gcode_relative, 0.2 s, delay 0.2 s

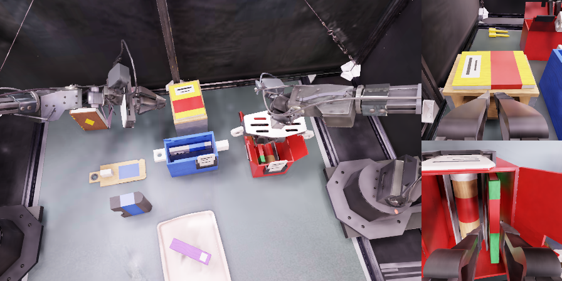R 168 -209 91, 13 16 -98, 1 99 16, 18. L 315 41 109, 8 -91 -40, -100 -8 0, 3. Camera -122 -38 732, 43 -6 -90, -14 -99 0

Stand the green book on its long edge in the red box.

T1 G91 G1 X-1.3 Y-2.5 Z29.2 A-0.1 B0.1 C0.0 S16.2
T2 G91 G1 X1.2 Y-5.2 Z0.3 A0.1 B0.3 C-0.4 S2.2
